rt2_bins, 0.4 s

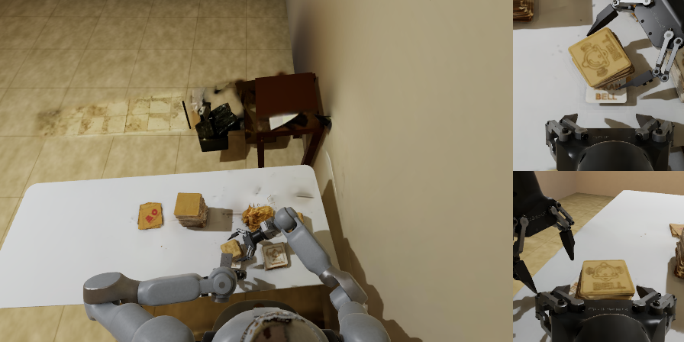R 340 129 56, -32 81 -50, 93 37 0, 101. L 254 128 53, 26 -3 -97, -10 -100 0, 92. Camera 75 38 1274, 48 -2 -88, -2 -100 1

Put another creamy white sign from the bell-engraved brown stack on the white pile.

0 128 128 128 128 128 128 10 128 128 128 128 128 128 25
